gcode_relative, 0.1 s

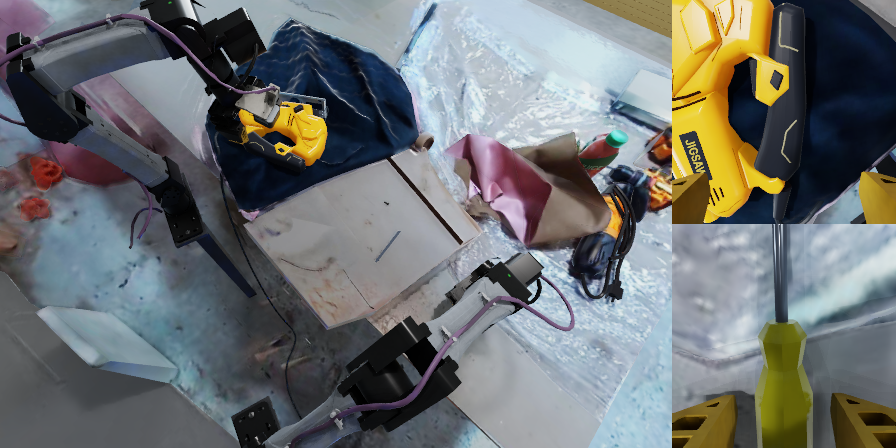R 504 -247 9, 14 2 -99, 9 -100 -1, 44. L 244 290 221, 24 -4 -97, -77 -62 -17, 72. Camera 164 -263 776, 21 40 -89, 89 -46 0

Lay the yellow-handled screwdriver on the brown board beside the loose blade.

T1 G91 G1 X-0.4 Y0.4 Z0.2 A0.0 B0.0 C0.0 S44.2
T2 G91 G1 X0.0 Y0.0 Z0.0 A0.0 B0.0 C0.0 S72.5
